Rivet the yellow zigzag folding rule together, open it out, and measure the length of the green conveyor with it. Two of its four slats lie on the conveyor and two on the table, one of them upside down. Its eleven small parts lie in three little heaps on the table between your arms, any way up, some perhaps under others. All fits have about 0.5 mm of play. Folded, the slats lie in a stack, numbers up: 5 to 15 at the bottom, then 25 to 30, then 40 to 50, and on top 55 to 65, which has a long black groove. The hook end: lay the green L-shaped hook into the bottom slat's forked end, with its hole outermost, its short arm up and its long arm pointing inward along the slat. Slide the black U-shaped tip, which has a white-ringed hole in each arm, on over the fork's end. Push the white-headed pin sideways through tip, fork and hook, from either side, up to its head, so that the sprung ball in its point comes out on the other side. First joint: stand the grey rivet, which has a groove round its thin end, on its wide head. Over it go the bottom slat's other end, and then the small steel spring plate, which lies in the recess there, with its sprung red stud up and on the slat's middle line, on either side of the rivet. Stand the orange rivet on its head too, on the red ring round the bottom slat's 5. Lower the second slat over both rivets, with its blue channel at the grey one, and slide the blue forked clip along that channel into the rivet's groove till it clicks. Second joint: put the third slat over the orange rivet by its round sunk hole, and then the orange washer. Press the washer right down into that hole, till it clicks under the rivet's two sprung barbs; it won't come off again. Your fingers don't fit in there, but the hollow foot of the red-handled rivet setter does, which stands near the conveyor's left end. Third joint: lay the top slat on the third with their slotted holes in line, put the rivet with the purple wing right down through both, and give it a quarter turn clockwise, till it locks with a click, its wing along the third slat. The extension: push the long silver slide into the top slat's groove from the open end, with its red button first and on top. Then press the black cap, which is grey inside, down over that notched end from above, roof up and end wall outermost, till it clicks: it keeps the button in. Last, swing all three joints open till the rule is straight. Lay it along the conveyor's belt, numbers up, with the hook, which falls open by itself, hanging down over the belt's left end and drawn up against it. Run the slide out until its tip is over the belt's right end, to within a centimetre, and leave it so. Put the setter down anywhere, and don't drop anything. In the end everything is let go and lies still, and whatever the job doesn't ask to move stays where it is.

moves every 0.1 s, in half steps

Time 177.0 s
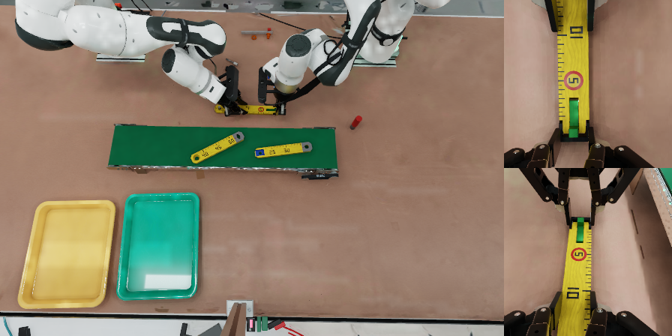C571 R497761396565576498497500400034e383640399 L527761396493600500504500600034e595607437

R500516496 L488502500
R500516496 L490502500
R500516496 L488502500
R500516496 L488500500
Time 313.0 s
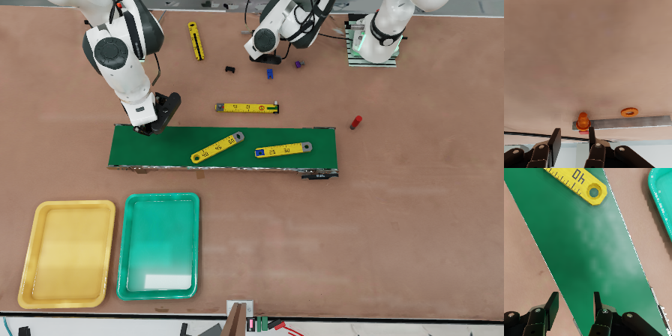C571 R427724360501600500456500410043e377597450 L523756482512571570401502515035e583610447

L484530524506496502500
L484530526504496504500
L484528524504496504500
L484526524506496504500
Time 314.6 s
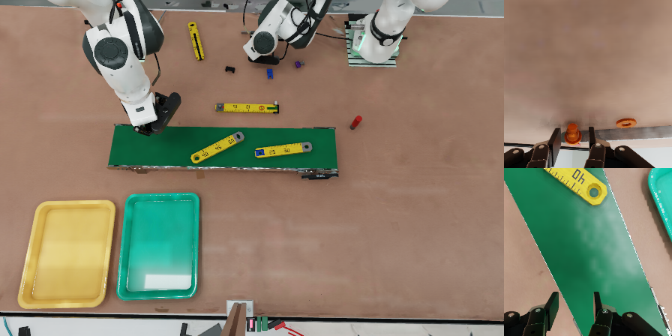C571 R427724360501600500456500410043e377597450 L521761486509570571401500513035e579614447

L504496500
L504496500
L504496500
L504496500
L504496500
L504496500
L504496500
L504496500
L504498500
L504498498
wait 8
L502498498500500500465
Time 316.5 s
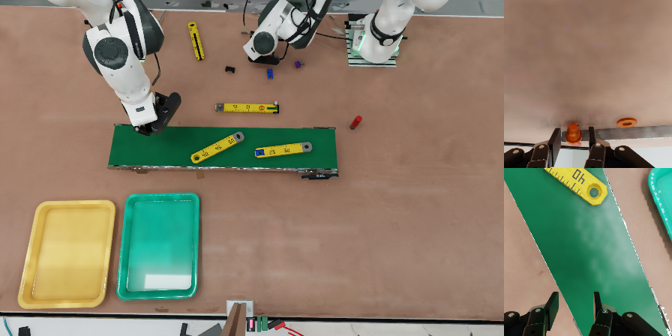C571 R427724360501600500456500410043e377597450 L521761486510569571401500513034e579614447

L502498500500500500465
L502498500500500500467
L502498500500500500481
L502498500500500500481
L502498500500500500481
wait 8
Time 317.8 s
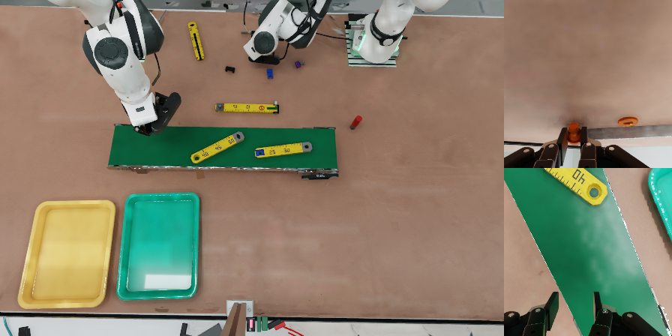C571 R427724360501600500456500410043e377597450 L521760486510569571401500513019e580613447

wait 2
L500486498498500500490
L500472498494500502490
L500466494480500502490
L502464492468500503490
L504472492454500505490
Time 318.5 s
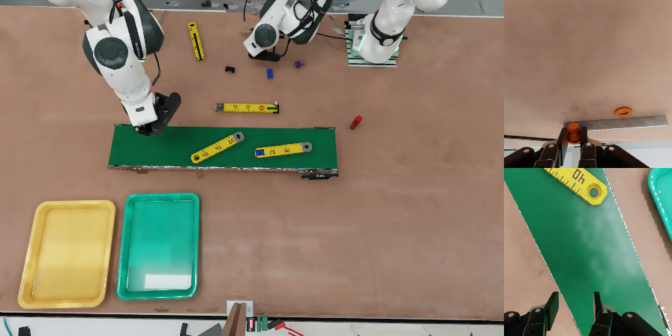C571 R427724360501600500456500410043e377597450 L521756484509574566401500513019e584609450

L504480494446500507490
L504486496442500507490
L504490494442500507490
L502492490444500507490
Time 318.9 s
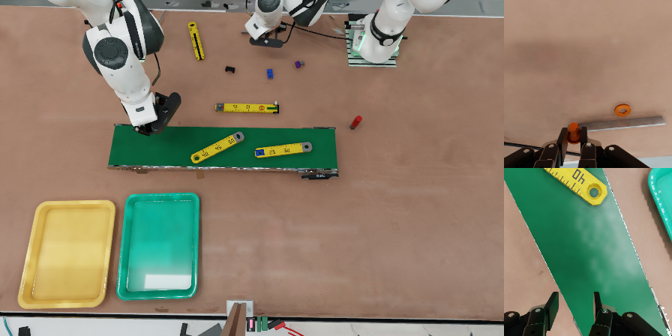C571 R427724360501600500456500410043e377597450 L522754482507590544401501513019e592603459

L498492490444500509490
L496494488446500509490
L494492488446500511490
L492492488448500511490
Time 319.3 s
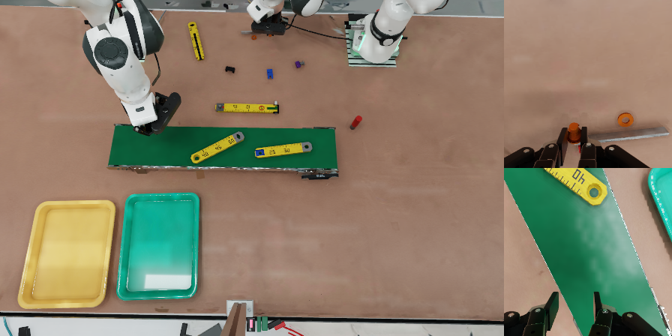C571 R427724360501600500456500410043e377597450 L523754480505599516401503513019e596600465

L490490490450500513490
L488490494450500513490
L486490496452500513490
L486490500454500513490
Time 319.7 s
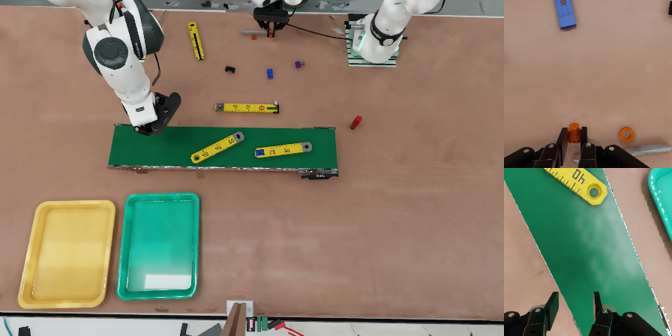C571 R427724360501600500456500410043e377597450 L523753477502600492401503513019e598599468

L488492500454502511490
L484492498456502509490
L478492498456502509490
L472500501458502509490
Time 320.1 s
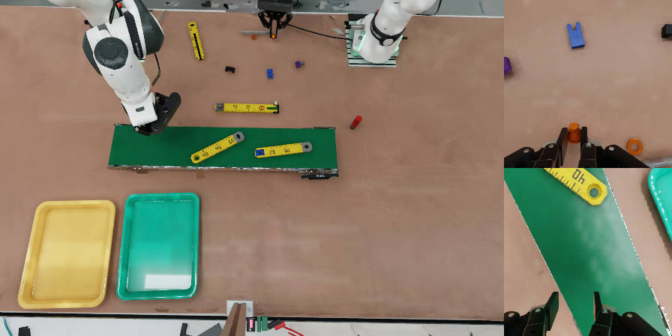C571 R427724360501600500456500410043e377597450 L526751474498594466401502512019e599599471

L470510503460502509490
L468524509472502507490
L466538515484502504490
L466546515492502502490
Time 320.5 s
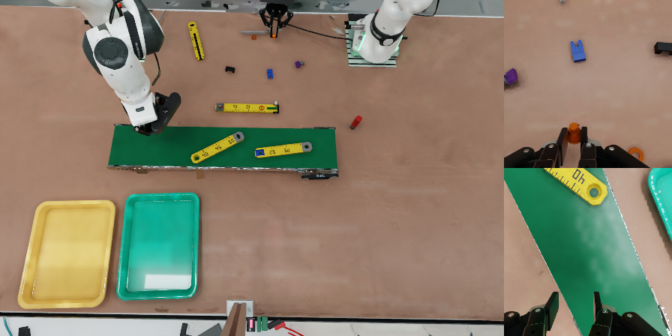C571 R427724360501600500456500410043e377597450 L526751473496588453401501512019e597600474

L466546513
L468540513
L468538517
L468538519
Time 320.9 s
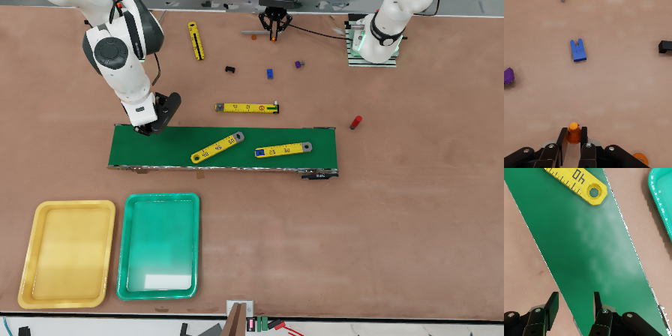C571 R427724360501600500456500410043e377597450 L526754472497587452401502511019e594602475

L468534521
L468530523
L468528523500506504490
L468526523500506504490
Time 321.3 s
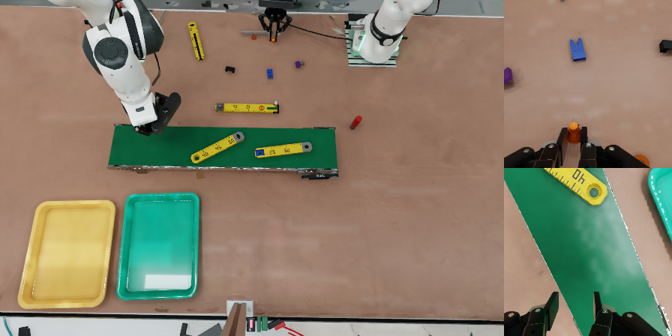C571 R427724360501600500456500410043e377597450 L525755472496587451401502511019e593603475

L470526523
L470526525
L476526520
L484522514
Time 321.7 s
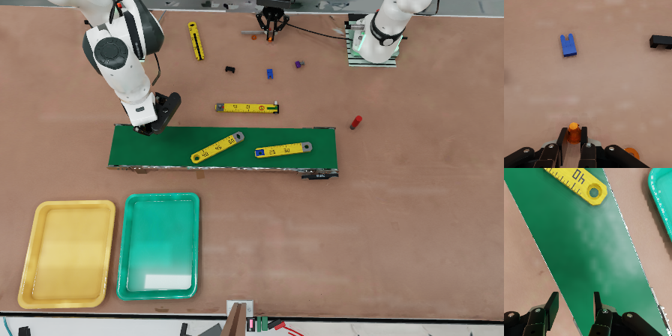C571 R427724360501600500456500410043e377597450 L522756474494587451401500513019e591604476

L494518506
L498508500
hold
L502492498
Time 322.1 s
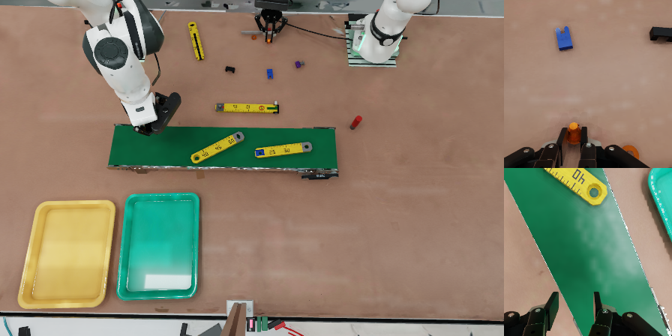C571 R427724360501600500456500410043e377597450 L521759475494587451401501513019e588606477

L502490498
L504490500
L504490500
L504490500
L504490500
L504490500
L504492500
L506494498
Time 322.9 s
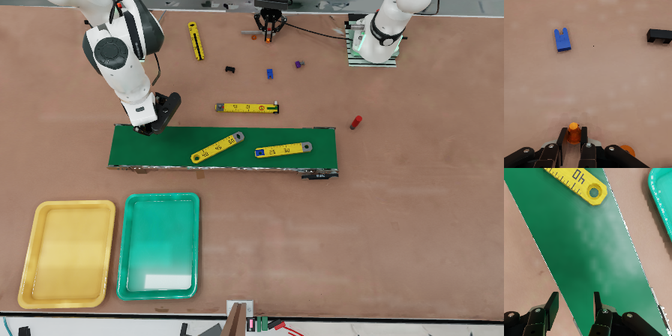C571 R427724360501600500456500410043e377597450 L520758475494587451401500513019e588605477

L508498498
L510500498
L510500498
L506500498
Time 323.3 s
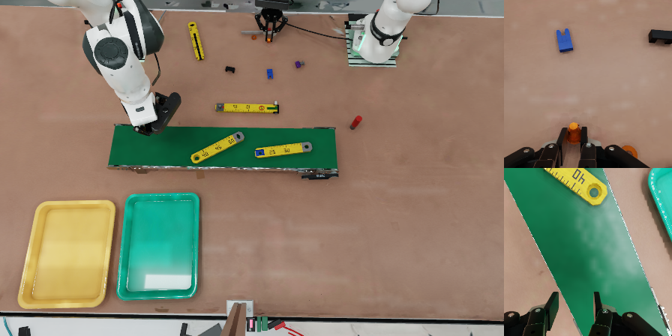C571 R427724360501600500456500410043e377597450 L521758475494587451401500513019e589605477

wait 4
L500506500
L500512500
L500518500
L498524502
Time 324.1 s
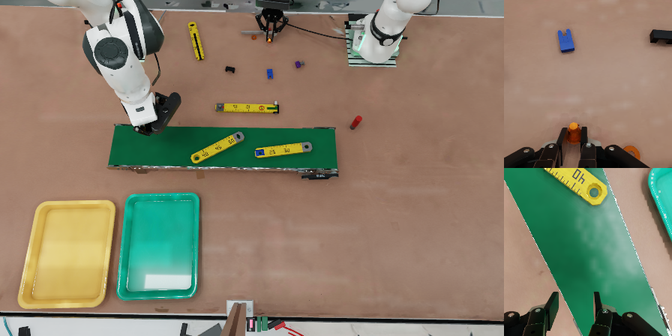C571 R427724360501600500456500410043e377597450 L522758475494587451401501514019e589605477

L498522502
L496522502
L496522504
L494522504
L494522504
L494522504
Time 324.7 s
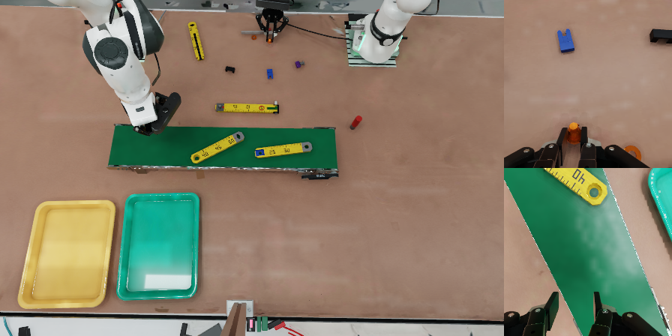C571 R427724360501600500456500410043e377597450 L522758475494587451401501514019e589605477

L496522502
L496518502
L492512500
L488506500
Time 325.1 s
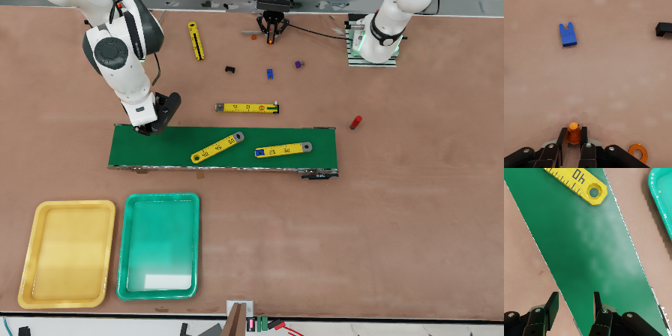C571 R427724360501600500456500410043e377597450 L523761475494587452401501513019e587606477

L488500498
L492498498
L496498496
hold
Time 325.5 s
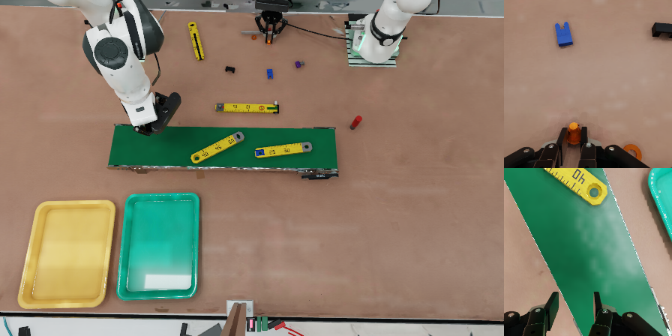C571 R427724360501600500456500410043e377597450 L522761475494587452401500513019e586606477

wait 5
L502496500
hold
hold
L502496500500500498514
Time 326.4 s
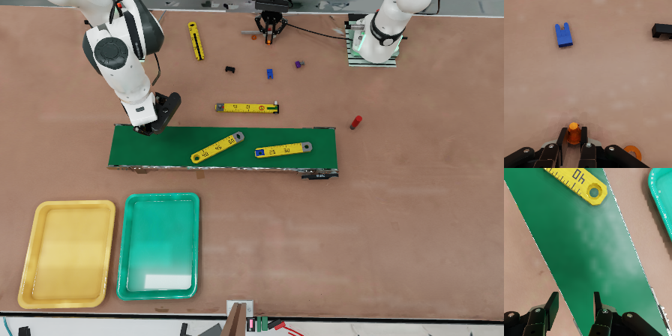C571 R427724360501600500456500410043e377597450 L521761475494587452401500513019e586606477

L502496500500500498510
L502496500500500498510
hold
hold
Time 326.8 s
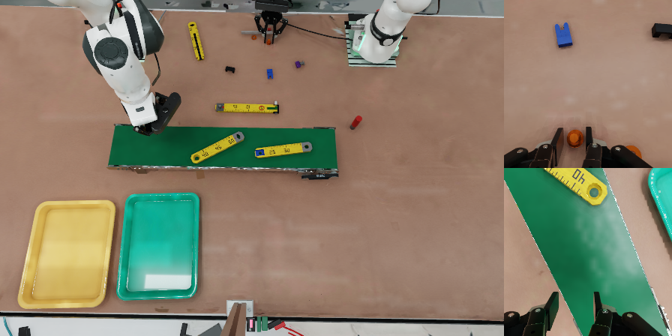C571 R427724360501600500456500410043e377597450 L521761475494587452401500513029e586606477

hold
hold
hold
hold
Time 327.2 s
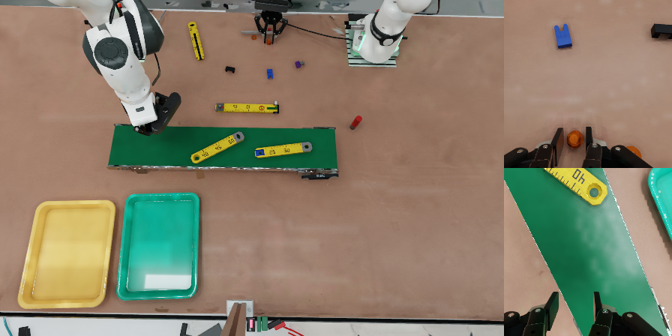C571 R427724360501600500456500410043e377597450 L521761475494587451401501514029e586606477

hold
hold
L502482510
L502468518
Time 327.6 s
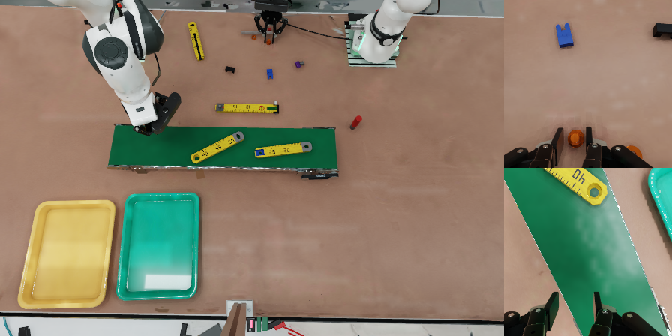C571 R427724360501600500456500410043e377597450 L522760475495587452401502513029e587606477

L504452526
L505442530
L504452522
L506468512
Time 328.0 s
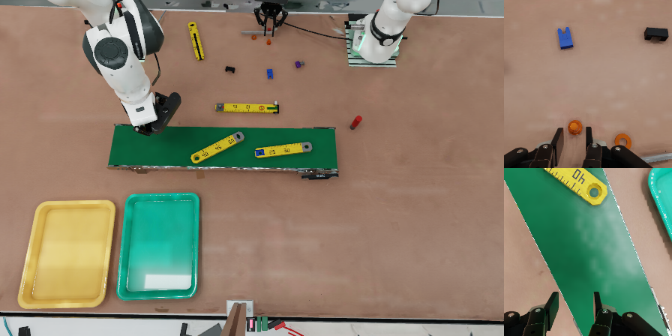C571 R427724360501600500456500410043e377597450 L521754479495587452401501513029e591604477

L508484504
L512496502
L514500502
L514500502
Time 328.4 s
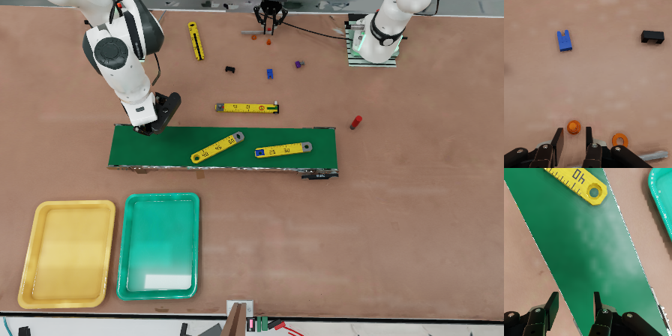C571 R427724360501600500456500410043e377597450 L521753479495587452401501513029e592603477

L512498502
L508498504
L506496504
L502496502
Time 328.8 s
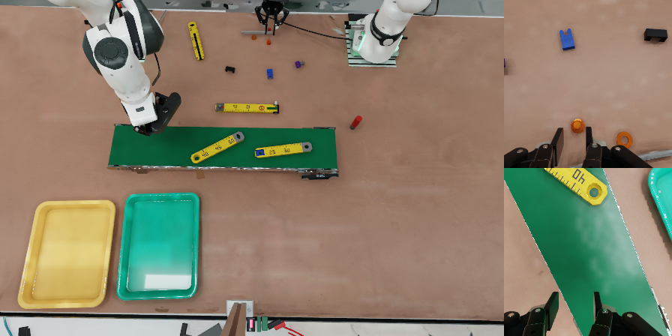C571 R427724360501600500456500410043e377597450 L522753479495587451401502513029e592603477

L500496500
hold
hold
hold
